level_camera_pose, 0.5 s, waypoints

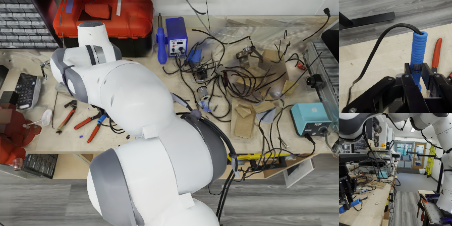R -247 759 383, -7 93 -36, -98 1 22, 21. Camera 936, 0 89 45, 100 0 0
R438690346493593464402501522021

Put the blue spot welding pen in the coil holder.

R439694352492593464402500522000
